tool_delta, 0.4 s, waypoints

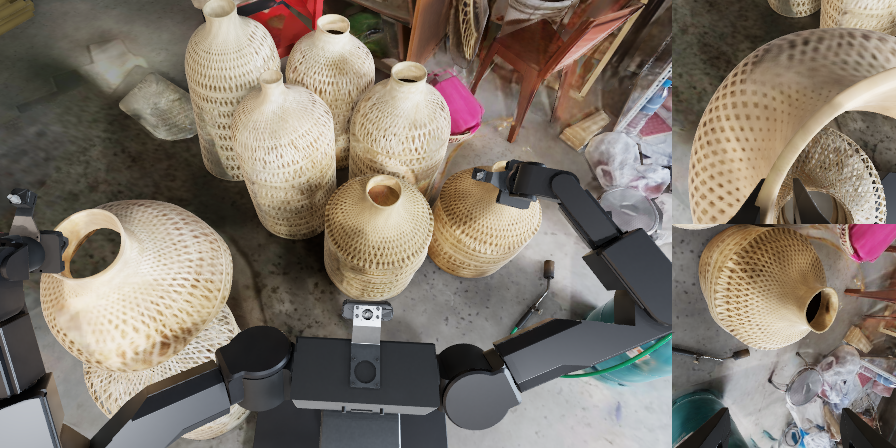R 429 815 586, 16 84 52, 24 -55 80, 55. L -508 669 352, -6 77 63, 100 8 0, 12. Camera 1683, 0 86 51, 100 0 0

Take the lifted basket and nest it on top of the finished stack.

R500500501501500500501 L434481500502500496488
